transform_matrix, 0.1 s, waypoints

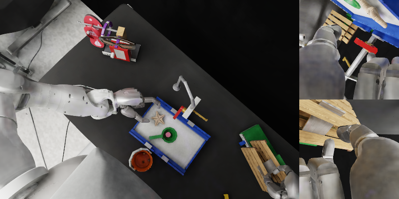R 485 -339 195, 9 24 -97, -92 39 1, 14, tips -39 -87 192, -35 -105 191, -19 -80 96, 0 -82 92, 20 -87 81. L 367 115 92, 13 -84 -53, 99 9 10, 59, tips -50 67 200, -48 135 200, -17 78 100, 1 80 93, 21 83 84. Camera 261 25 998, 15 14 -98, 68 -73 0
right matrix: -0.374 -0.923 0.093 0.485 -0.891 0.385 0.241 -0.339 -0.258 0.007 -0.966 0.195; gripper: 0.014; thumb: -0.039 -0.087 0.192; index: -0.035 -0.105 0.191; middle: -0.019 -0.080 0.096; ring: 0.000 -0.082 0.092; little: 0.020 -0.087 0.081
left matrix: 0.034 0.991 0.127 0.367 0.539 0.089 -0.838 0.115 -0.842 0.097 -0.531 0.092; gripper: 0.059; thumb: -0.050 0.067 0.200; index: -0.048 0.135 0.200; middle: -0.017 0.078 0.100; ring: 0.001 0.080 0.093; little: 0.021 0.083 0.084

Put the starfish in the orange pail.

right matrix: -0.375 -0.922 0.093 0.484 -0.891 0.386 0.241 -0.339 -0.258 0.007 -0.966 0.195; gripper: 0.017; thumb: -0.039 -0.088 0.192
left matrix: 0.058 0.989 0.136 0.366 0.566 0.080 -0.821 0.118 -0.822 0.124 -0.555 0.085; gripper: 0.062; thumb: -0.049 0.068 0.200
